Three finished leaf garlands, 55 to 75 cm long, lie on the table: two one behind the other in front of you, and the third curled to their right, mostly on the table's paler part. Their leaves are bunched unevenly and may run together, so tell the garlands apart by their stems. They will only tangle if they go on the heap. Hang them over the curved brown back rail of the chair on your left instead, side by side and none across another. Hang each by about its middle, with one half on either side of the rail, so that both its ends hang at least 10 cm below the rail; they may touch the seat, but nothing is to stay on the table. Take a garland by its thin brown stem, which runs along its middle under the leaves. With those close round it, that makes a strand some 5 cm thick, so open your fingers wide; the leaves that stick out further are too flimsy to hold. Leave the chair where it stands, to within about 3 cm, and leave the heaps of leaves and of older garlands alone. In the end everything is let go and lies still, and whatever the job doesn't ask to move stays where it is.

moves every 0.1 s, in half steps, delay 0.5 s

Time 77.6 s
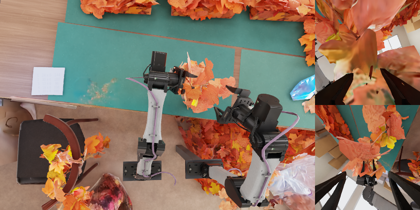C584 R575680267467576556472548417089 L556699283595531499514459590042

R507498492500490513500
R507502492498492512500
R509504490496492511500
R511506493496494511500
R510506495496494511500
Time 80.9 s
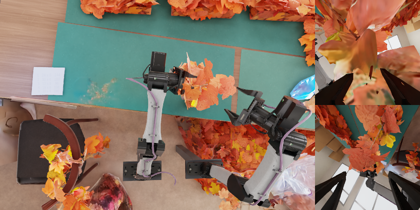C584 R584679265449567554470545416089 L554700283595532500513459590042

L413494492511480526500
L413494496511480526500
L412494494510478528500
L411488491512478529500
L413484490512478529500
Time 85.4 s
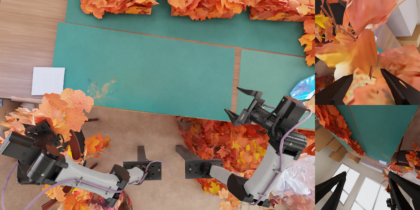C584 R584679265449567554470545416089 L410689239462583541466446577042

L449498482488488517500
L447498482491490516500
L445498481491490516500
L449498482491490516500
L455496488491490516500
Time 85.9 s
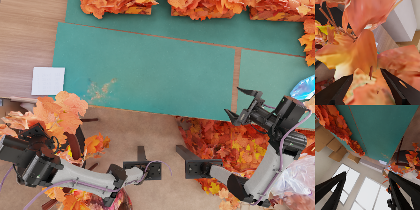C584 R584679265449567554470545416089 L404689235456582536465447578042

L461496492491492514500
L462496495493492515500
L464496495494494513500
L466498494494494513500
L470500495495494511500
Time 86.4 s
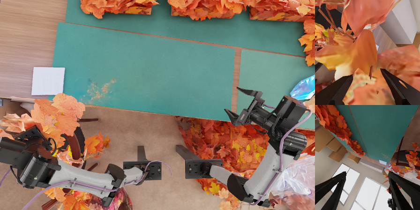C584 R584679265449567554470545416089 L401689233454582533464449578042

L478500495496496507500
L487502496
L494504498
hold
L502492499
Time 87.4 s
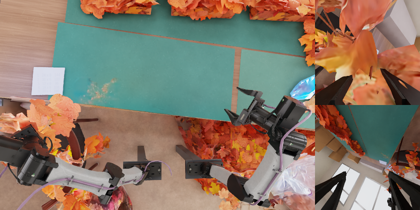C584 R584679265449567554470545416089 L395689232448581528465449579042

L504504499
L504504499
L502504501
hold
hold
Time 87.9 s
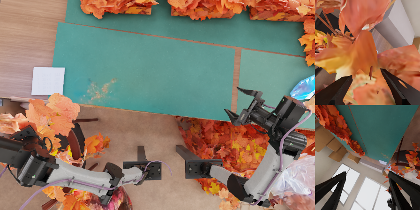C584 R584679265449567554470545416089 L395688232447580529465448578042

hold
L497532497
L494560494
L490560491
L480530498509500517500
L472514504513500525500
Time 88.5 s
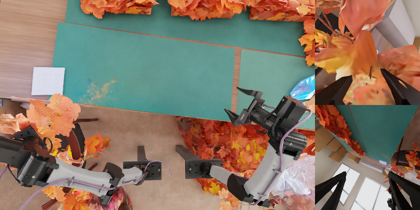C584 R584679265449567554470545416089 L395688232447580528465449578042

L475510505511500524500
L474518504510502522500
L473528506510502522500
L478528504509502519500
L479528506507502517500
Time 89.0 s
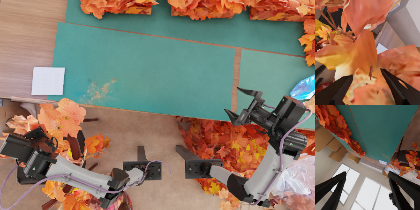C584 R584679265449567554470545416089 L397708229456587524459457581042

L479526508505504516500
L481522509504506514500
L484532505501506511500
L483542507498508508500
L486550506496508505500
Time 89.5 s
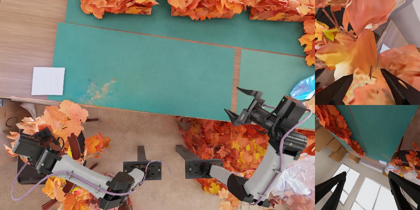C584 R584679265449567554470545416089 L396723227455586524460456581042

L488564507494510500500
L488576507492510498500
L490574505492510498500
L497594495486508491500
L509612486479508485500
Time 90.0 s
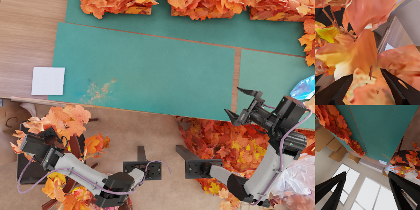C584 R584679265449567554470545416089 L395734227455586525463457582042

L515620479474508482500
L521602473474506482500
L526596468472504481500
L524582470476504484500
L512558483484504491500
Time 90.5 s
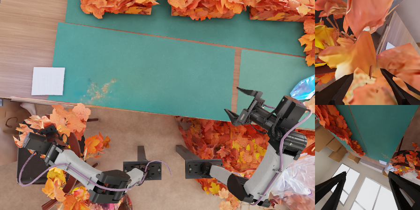C584 R584679265449567554470545416089 L391743231454584530470453583042

L502536492490502497500
L499528496492502500500
L497526495494502500500
L497526497494502500500
L499526498494502498500
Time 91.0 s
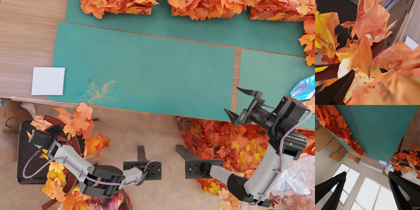C584 R584679265449567554470545416089 L394759229464590523469465589042

L499526498
L498520499
L496514499
L496508499
L496508499
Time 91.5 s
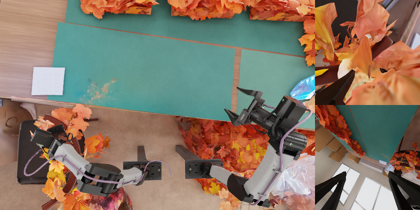C584 R584679265449567554470545416089 L394764228466592521470469590042

L499508498
L499508498
L499508498
L500506500
L500502500
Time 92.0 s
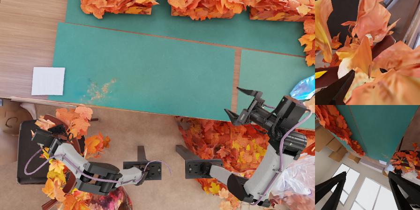C584 R584679265449567554470545416089 L394766228467592520471469591042

hold
hold
hold
hold
L500498500500500500540
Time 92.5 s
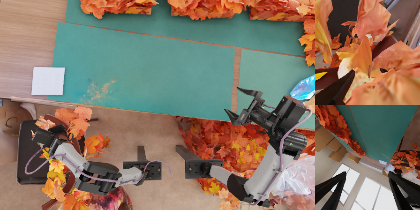C584 R584679265449567554470545416089 L394767228466592519470470591042

L500498500500500500540
L500498500500500500530
L500500500500500500510
L500498500500500500505
hold
hold
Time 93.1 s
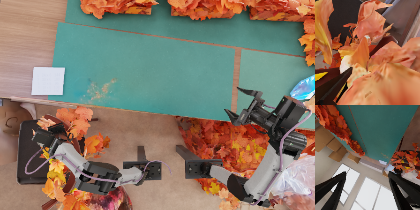C584 R584679265449567554470545416089 L394767228466592519470470591070

hold
L515460492
L530424484
L544386478
L550360474
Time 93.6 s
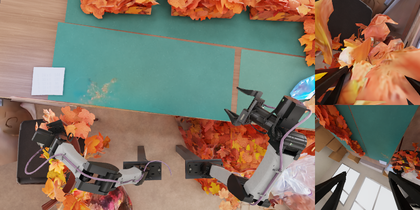C584 R584679265449567554470545416089 L394767228466592519470470591089

L554360473
L557372470
L542414477
L527448485
L517478491
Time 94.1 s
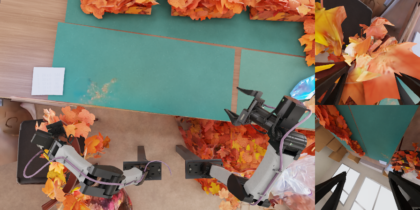C584 R584679265449567554470545416089 L397758226466592519471470591089

L511486493
L503484497
L501482498
L498482499
L498482499
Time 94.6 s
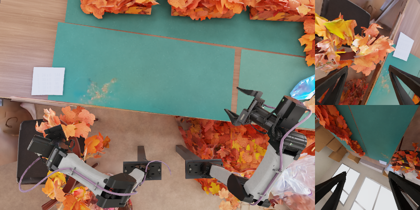C584 R584679265449567554470545416089 L404740223466592519471470591089

L498486499
L498488499
L498492499
hold
hold
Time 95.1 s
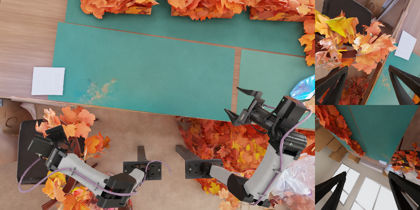C584 R584679265449567554470545416089 L405740222467593518470471591089

hold
hold
hold
hold
hold
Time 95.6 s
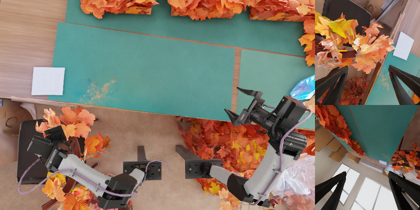C584 R584679265449567554470545416089 L405738222466592519471470591089

hold
hold
hold
hold
hold
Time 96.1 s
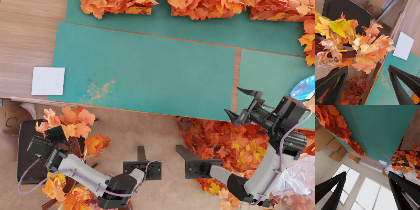C584 R584679265449567554470545416089 L405738222466592519471471591089

hold
hold
hold
hold
hold
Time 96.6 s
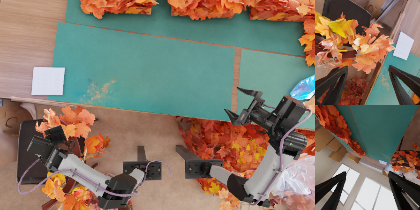C584 R584679265449567554470545416089 L405738222466592519471471591089

done
